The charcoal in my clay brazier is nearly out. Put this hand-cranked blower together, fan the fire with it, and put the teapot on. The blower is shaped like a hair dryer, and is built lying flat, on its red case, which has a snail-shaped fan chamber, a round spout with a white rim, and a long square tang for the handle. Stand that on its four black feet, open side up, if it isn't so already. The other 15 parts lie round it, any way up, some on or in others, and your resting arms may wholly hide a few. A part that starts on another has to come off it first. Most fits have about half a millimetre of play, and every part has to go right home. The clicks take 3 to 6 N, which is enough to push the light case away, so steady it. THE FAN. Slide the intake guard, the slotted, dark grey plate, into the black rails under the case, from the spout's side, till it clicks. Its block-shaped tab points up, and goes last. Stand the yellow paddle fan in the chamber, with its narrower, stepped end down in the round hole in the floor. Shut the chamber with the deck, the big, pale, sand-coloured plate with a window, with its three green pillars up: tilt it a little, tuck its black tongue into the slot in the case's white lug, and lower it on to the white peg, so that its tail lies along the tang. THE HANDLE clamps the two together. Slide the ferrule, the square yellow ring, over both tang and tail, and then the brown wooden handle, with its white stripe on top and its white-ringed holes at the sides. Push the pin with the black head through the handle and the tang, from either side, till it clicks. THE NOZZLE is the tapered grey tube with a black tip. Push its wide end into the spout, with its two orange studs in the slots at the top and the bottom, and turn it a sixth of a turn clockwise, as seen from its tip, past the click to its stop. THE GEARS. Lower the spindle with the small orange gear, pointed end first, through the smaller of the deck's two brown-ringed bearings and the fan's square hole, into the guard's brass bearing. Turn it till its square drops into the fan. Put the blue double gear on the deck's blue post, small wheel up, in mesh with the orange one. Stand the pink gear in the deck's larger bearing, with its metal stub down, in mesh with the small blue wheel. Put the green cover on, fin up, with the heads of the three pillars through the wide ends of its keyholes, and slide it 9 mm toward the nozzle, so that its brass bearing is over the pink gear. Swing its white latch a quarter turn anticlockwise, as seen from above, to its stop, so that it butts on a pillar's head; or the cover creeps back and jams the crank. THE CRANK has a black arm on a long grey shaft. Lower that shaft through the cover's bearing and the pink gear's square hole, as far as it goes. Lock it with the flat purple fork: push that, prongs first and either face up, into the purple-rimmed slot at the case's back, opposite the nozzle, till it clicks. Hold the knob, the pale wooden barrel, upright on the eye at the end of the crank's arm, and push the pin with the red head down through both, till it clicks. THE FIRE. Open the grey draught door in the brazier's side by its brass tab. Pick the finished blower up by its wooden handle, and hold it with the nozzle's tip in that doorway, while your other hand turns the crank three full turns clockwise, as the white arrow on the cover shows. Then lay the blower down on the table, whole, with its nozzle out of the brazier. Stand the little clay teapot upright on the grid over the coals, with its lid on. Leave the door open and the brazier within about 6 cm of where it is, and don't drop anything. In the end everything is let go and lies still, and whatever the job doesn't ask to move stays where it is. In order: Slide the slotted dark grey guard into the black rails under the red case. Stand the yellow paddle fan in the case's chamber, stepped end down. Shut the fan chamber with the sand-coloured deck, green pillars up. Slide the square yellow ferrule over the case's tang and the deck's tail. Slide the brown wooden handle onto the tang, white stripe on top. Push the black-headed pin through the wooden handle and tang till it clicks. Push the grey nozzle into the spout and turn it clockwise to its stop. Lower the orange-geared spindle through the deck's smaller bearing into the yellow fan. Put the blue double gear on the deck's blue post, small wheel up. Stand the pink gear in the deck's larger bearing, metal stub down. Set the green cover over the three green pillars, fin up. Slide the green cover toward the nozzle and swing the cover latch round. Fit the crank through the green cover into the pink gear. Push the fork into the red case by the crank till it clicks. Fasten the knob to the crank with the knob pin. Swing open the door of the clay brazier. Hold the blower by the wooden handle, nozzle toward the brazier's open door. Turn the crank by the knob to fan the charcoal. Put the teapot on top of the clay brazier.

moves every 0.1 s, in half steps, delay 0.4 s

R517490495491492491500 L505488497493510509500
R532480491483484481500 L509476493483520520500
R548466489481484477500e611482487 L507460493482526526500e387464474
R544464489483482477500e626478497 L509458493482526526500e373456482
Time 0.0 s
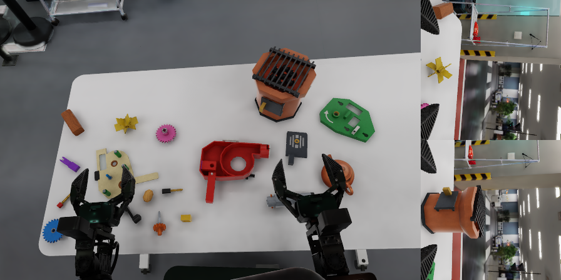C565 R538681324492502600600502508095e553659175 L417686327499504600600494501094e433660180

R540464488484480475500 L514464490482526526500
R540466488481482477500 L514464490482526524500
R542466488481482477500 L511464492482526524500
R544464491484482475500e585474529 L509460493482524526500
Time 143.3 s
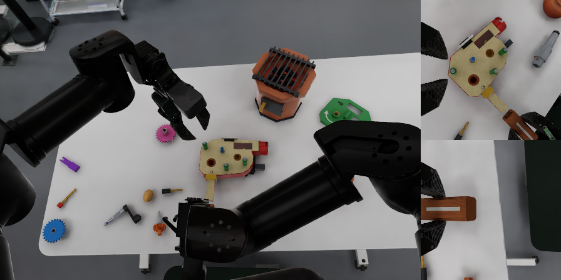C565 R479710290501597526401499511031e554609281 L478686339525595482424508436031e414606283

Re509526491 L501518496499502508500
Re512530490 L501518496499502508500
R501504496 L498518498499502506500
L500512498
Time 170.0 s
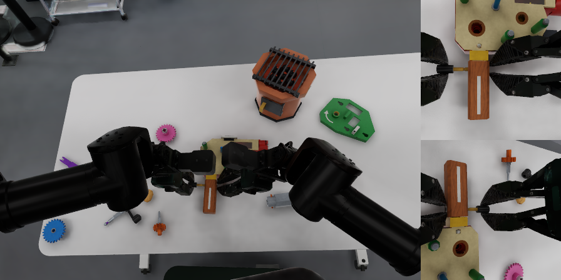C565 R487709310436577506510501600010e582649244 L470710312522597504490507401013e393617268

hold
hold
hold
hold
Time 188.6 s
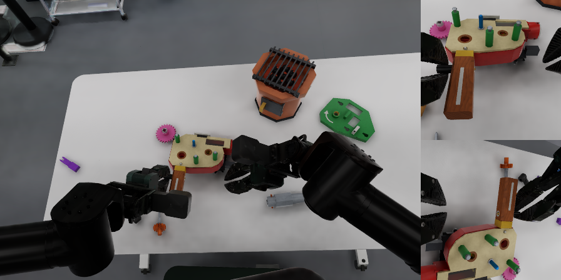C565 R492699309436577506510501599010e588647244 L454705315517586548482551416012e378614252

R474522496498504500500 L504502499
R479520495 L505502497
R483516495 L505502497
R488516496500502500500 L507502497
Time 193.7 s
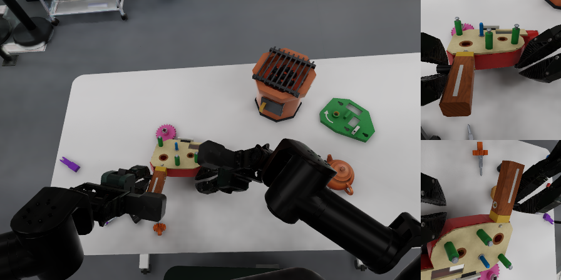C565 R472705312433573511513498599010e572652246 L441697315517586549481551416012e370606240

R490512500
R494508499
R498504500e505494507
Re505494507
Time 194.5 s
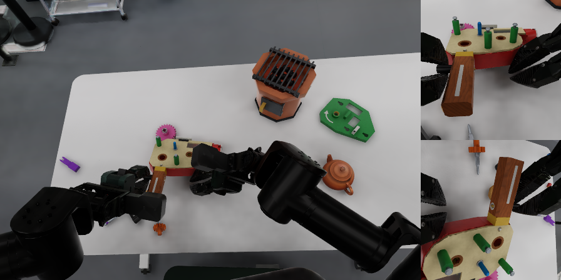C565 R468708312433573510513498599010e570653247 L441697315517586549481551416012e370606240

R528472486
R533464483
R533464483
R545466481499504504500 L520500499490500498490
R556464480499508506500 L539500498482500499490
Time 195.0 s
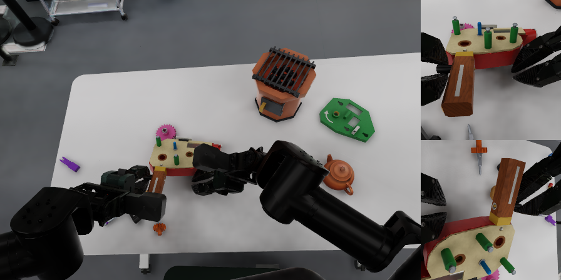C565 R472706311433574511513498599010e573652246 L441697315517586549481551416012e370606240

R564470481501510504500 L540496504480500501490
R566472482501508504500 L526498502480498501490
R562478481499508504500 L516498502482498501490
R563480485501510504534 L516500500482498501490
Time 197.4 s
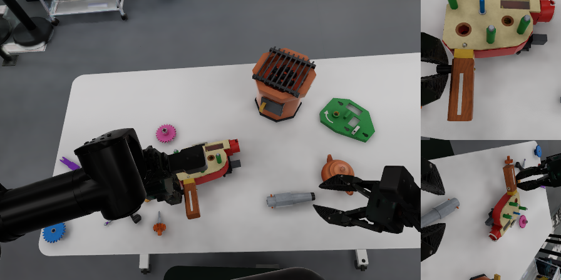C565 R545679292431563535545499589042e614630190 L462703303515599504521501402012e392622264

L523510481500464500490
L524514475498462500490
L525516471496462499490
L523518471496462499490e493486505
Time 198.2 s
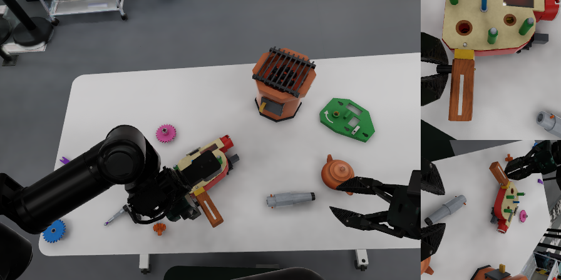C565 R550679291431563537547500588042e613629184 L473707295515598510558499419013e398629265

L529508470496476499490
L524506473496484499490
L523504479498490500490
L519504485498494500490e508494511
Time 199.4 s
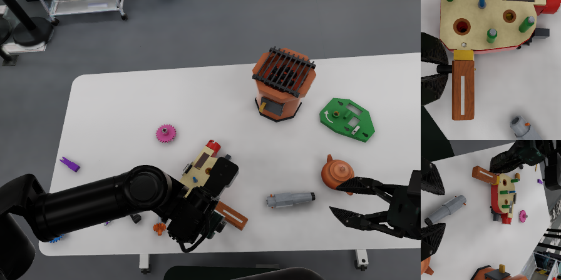C565 R550679291431563537547500588042e613629184 L484709288509599514582500443013e401630266

L499502496
L499502496
L499502494
L501502496
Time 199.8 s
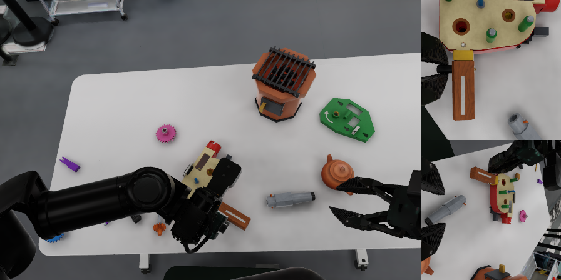C565 R550679291431563537547500588042e613629184 L485709287509599514583500444013e401629267

hold
hold
hold
L492500499500492500490
L484500498500484500490
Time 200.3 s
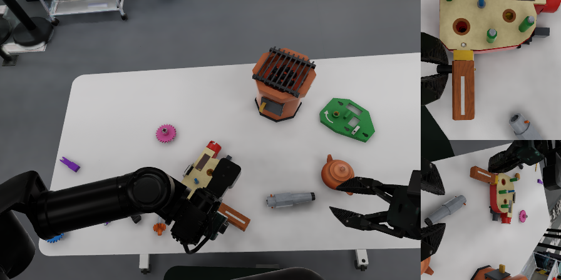C565 R550679291431563537547500588042e613629184 L485709287509599513583500444013e401629267

L486500498500488500514
L494500499500496500508e494492501
L498500500500500500506e499492504
hold
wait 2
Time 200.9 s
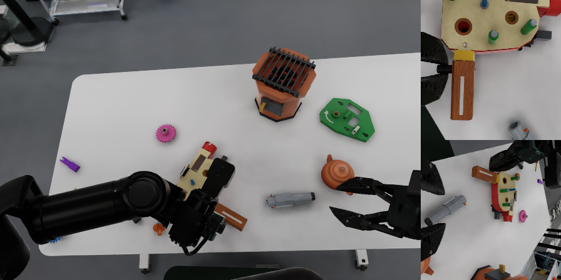C565 R550679291431563537547500588042e613629184 L483709286508599514587499450019e399629266

hold
L498486498
L498472498
L498450500
L498436500e487452518
L500456502e491458517
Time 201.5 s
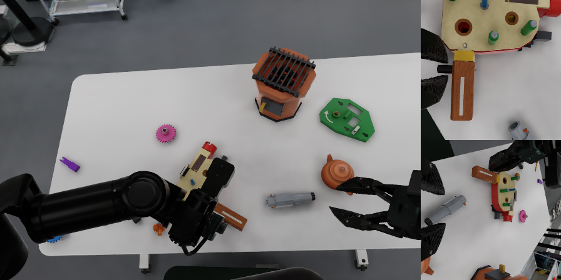C565 R550679291431563537547500588042e613629184 L483709286508599513586499450020e399627266

L497484506
hold
hold
hold
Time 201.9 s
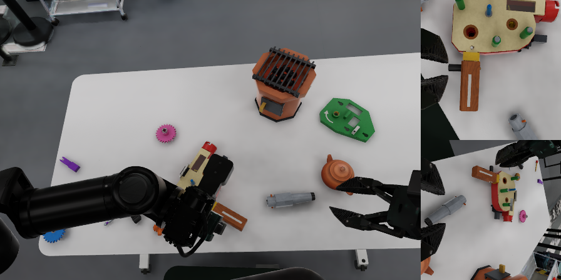C565 R550679291431563537547500588042e613629184 L483699285509599514586499450020e397623268

L506476501500502500500
L510452502502506498500
L530458513507520493500
L548478519508530489500e521462532
L553496524508532489531e531466535
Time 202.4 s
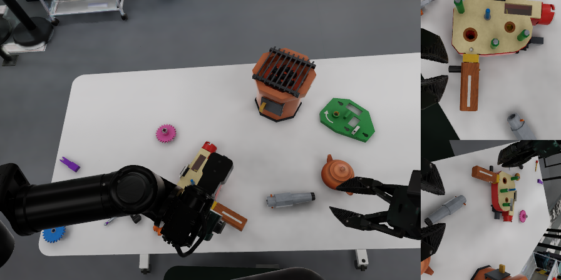C565 R550679291431563537547500588042e613629184 L482698284508599512586499449020e397620269

L546502529511534492531
L549508524509534491525
L551506522508532489510
L553504524508532489500
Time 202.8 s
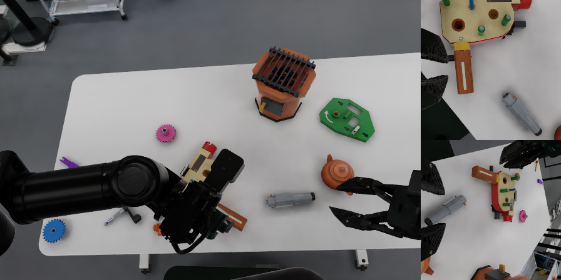C565 R550679291431563537547500588042e613629184 L490693286516598514577496437023e400617273

L553504526508532489500
L555504525508532489500
L553502524508532489500
L554502520508532489500
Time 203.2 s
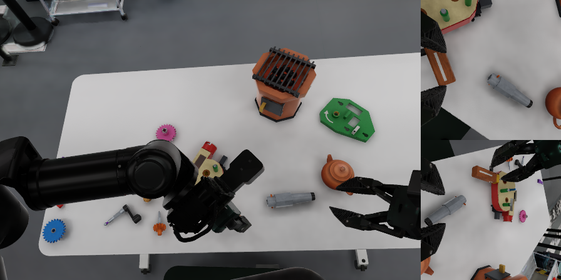C565 R550679291431563537547500588042e613629184 L501694291528595514557496418050e407615277

L554504520508532489500
L552506520505530491500e526488514
L542508517505526493500e522486514
L530508515505520495500
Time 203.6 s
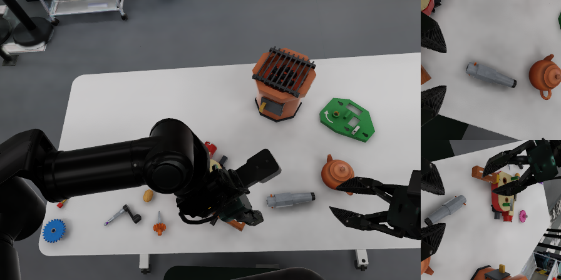C565 R550679291431563537547500588042e613629184 L512696295539591511535497406050e412615280

L521514507503512496500
L515516506502508498500
L512518502502506498500
L512514502
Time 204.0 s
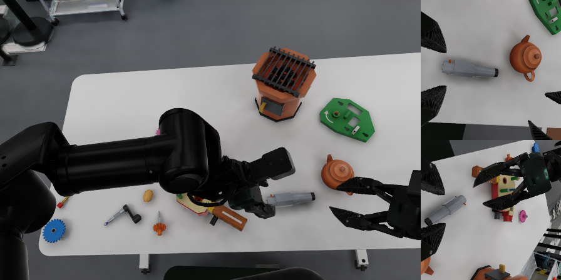C565 R550679291431563537547500588042e613629184 L520696298546588507517498402050e416614282

L512514502500504498500
L512514502
L508514503500504500500
L510512502
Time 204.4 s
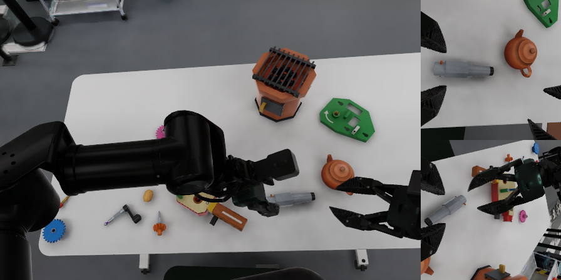C565 R550679291431563537547500588042e613629184 L523699299548587506512500401050e418614282

L506506503
hold
hold
hold
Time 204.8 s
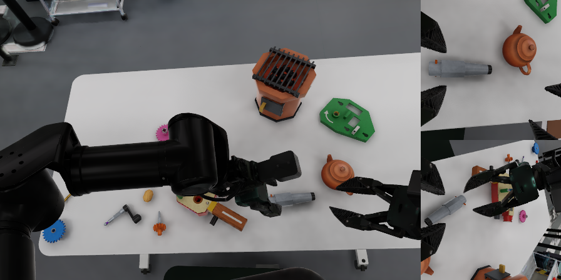C565 R550679291431563537547500588042e613629184 L525701299549587504509500400050e420615283

L512520502
L522536501
L519538497500502502500
L514532498
L514526500
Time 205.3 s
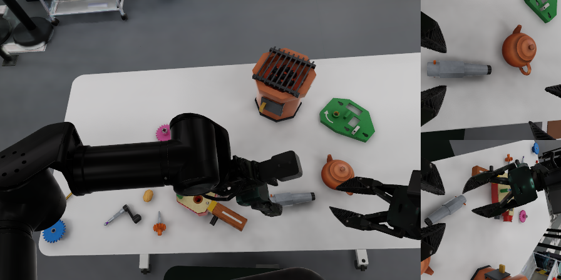C565 R550679291431563537547500588042e613629184 L526702300549587505509501400050e422616283

L510522498
L508518499
L508516501
L504510501
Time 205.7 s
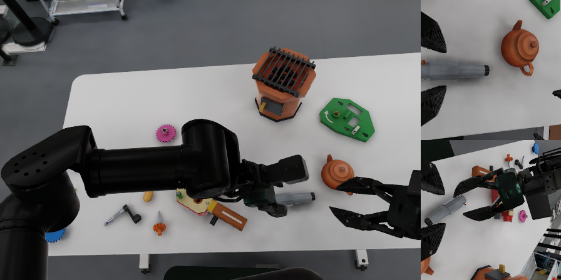C565 R550679291431563537547500588042e613629184 L530709300549587504508501400050e426619283

L504510499
L506512501
L508516499
L504510499
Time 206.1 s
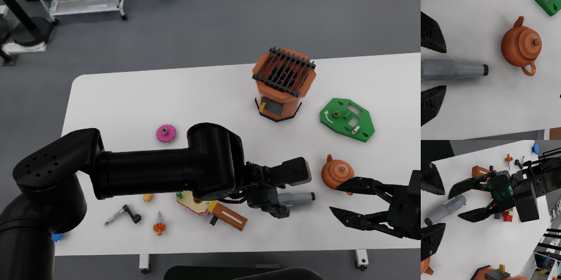C565 R550679291431563537547500588042e613629184 L531712300549587504508500400050e428620283

L502504498
L500500500500500500460
L500500500500500500460
L500500500500500500460
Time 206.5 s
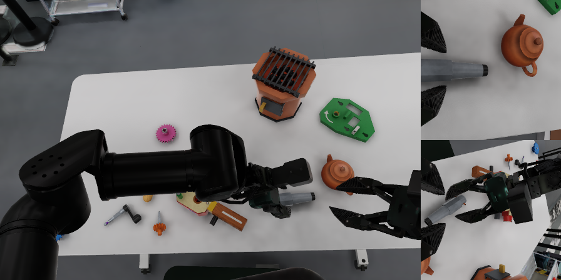C565 R550679291431563537547500588042e613629184 L533714300549587504508501400050e429621282

L500500500500500500468
L500500500500500500468
L500500500500500500468
hold
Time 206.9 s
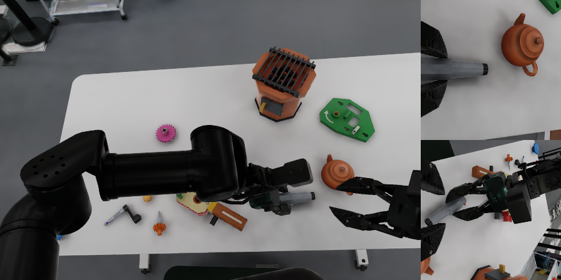C565 R550679291431563537547500588042e613629184 L533714300549587504508501400033e429621282

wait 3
L497472504504496501490
L493442509506492503490
L500448510506494501490
L493452529512488504490
L476454539517480509490
L484454536515484506490
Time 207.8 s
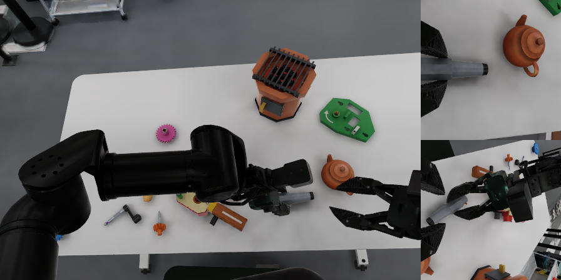C565 R550679291431563537547500588042e613629184 L531710300547588507511502401033e429620283

L479468541513484506490
L467478554517480509490
L472484548515482506490
L470490548513482506490
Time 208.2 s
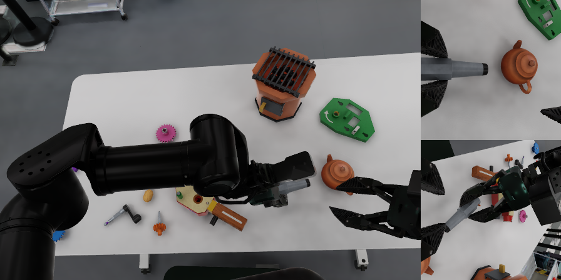C565 R550679291431563537547500588042e613629184 L528702306541589520521512403033e428618283

L463494557515480508490
L468494550513482508490
L468496548513482508490
L465496555517480509490
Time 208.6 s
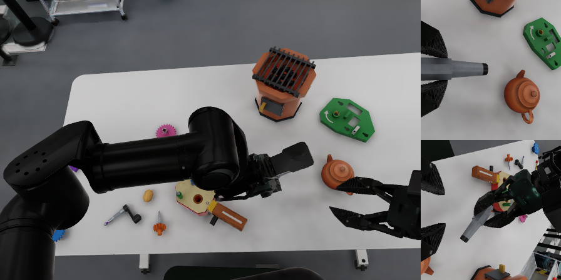C565 R550679291431563537547500588042e613629184 L522699316533588534532524408033e428618283

L468498548513482508490
R479510495500502500507 L471500546513482508490
R459520492502502502507 L465498555517478509490
R457520487501500504506 L469500546513482506490
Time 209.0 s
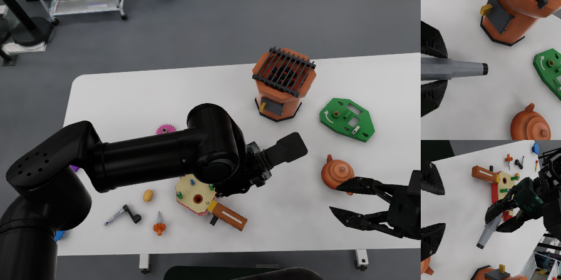C565 R550679291431563537547500588042e612629184 L514698327521585548542537417033e429619283

R451522488501502504500 L471504542511482506490
R441528487503502505500 L468504552515480508490
R436528482501500506500 L468506548513482508490
R438528484501502506500 L468510548515482508490
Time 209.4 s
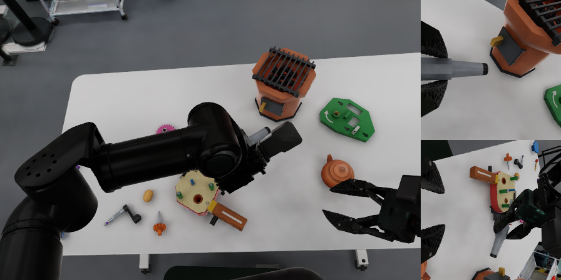C565 R545682290431561538548500588048e611631183 L507698337510581558550547427033e431621283

R435530486503502507500 L466514551517480509490
R436528482501500506500 L467516545513482508490
R438530484501502506500 L470528538513482510490
R435530486503502507500e465532491 L473538532515480510490
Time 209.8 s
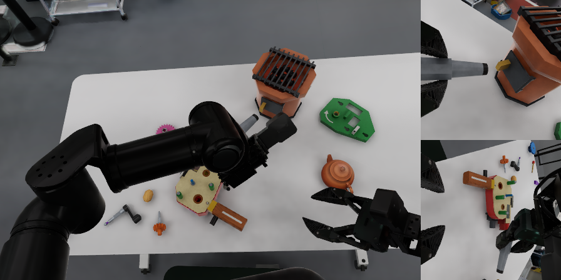C565 R534687288430559541550499586049e607635182 L501698347497574567556557439033e435623282

R436530482501502506500e465530491 L477546521513482508490
R438530484501502506500 L477540507509488505490
R439528487501502504500 L479534495505492505490
R443526487501502504500 L483528489504494503490
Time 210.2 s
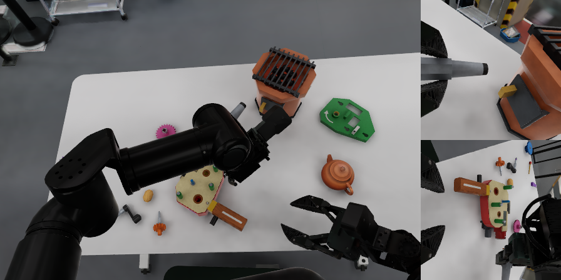C565 R522693285429555543551499586049e603640180 L496703356483566573559566454033e440626281

R461516492 L491518493
R470516499 L496508497
R475514506502500502500
R475514506
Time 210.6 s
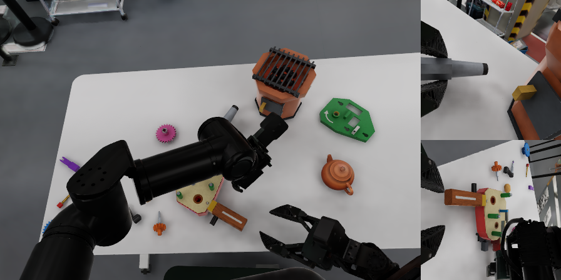C565 R511698283428552546553500585049e597644179 L492710356477562575560570461033e443630279

R481514505
R483510505
R485508504
R487508504
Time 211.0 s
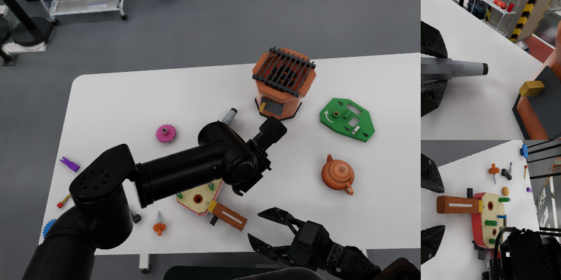C565 R506701283427551546553500585049e594647180 L491711355476562575560570461033e444632278

R487508504500502500500
R487508504
R492506501
R498504502
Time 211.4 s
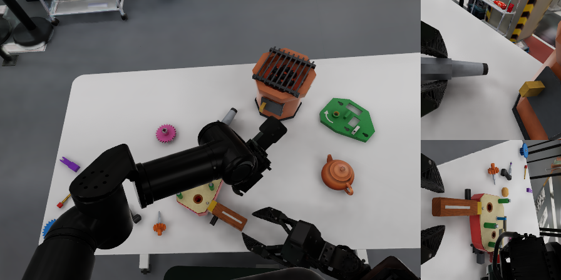C565 R503703284427551546553500585049e592649181 L491711355476562575560570461033e444632278

hold
hold
hold
hold
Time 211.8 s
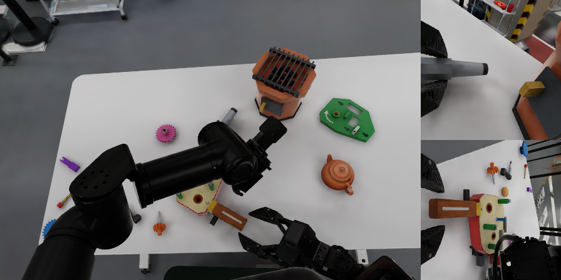C565 R501704284427551546554500584049e590651182 L491711356476562575560570462033e444632278

R487508508500500502500
R476516514
R476514512
R480510511
R482510509
R484510510
R487508508
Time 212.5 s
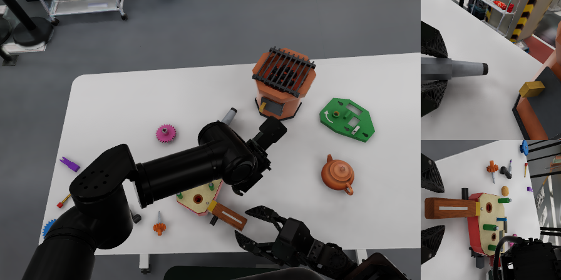C565 R498706286427550546554501584049e588653183 L491711356476562575560570462033e444632278

R491508507
R491508507
R489508506
R489506506
